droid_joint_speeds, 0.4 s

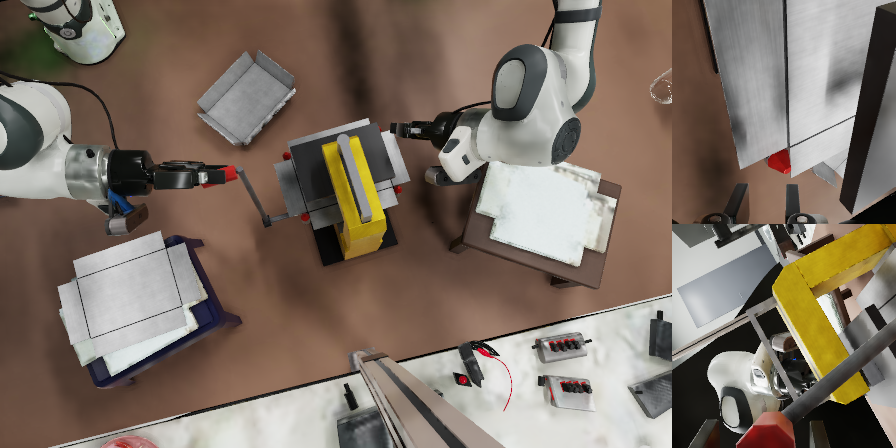R joints 1 10 12 -118 97 116 -12, 598 -177 374, 19 97 -14, -48 -3 -88, 51. L joints -14 33 -7 -85 -35 94 -3, 527 175 221, -50 -49 -71, 5 -84 54, 24. Camera 872 -43 1078, -20 5 -98, 23 97 0

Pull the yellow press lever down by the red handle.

[-0.02, 0.01, 0.02, 0.01, -0.02, 0.00, 0.01, 0.41, 0.00, -0.01, 0.00, -0.01, 0.00, 0.00, 0.00, 0.73]
